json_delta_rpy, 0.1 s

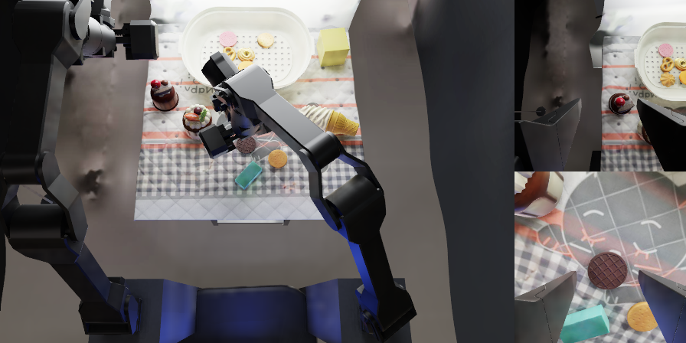R 368 12 42, 6 4 -100, 47 -88 -1, 58. L 473 247 228, 49 0 -87, 1 -100 0, 56. Camera 27 -4 862, 31 -1 -95, -1 -100 1

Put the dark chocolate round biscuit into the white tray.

{"right": {"position": {"x": -0.2, "y": 0.0, "z": -3.6}}}
